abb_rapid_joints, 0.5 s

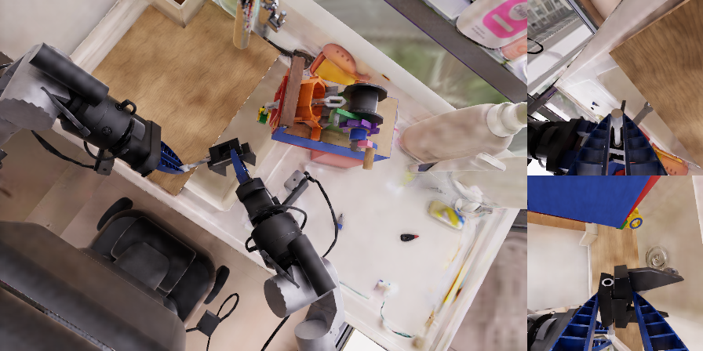R joints -4 -58 22 -132 -71 32 -38, 342 -55 109, 48 76 -44, -4 -48 -88, 42. L joints -11 33 -8 -134 73 87 -100, 261 39 86, 7 -73 -68, 59 58 -56, 14. Camera 249 -71 743, 15 -8 -98, 56 -81 15
T_ROB_R: MoveAbsJ [-4.3,-58.0,21.7,-131.9,-70.5,32.0,-37.7], vmax, fine, tool0;
T_ROB_R: g_MoveTo 42.1;
T_ROB_L: MoveAbsJ [-10.7,33.1,-7.8,-133.7,72.8,87.1,-99.7], vmax, fine, tool0;
T_ROB_L: g_MoveTo 13.7;

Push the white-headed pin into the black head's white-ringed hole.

T_ROB_R: g_MoveTo 0.0;
T_ROB_L: MoveAbsJ [-15.1,31.9,-9.4,-131.0,71.9,87.7,-101.3], vmax, fine, tool0;
T_ROB_L: g_MoveTo 0.0;
